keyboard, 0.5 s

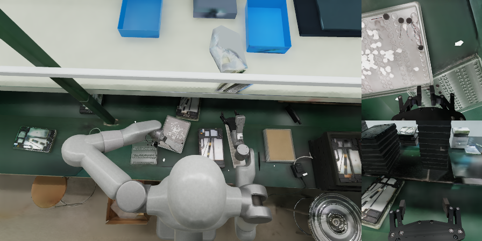R 277 1084 388, -11 29 95, 99 -1 12, 71. L -142 1200 247, 0 100 0, -45 0 -89, 16. Camera 1282, -1 95 30, 100 1 0

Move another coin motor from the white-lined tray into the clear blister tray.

L> d59 f3 w2 q3 x1
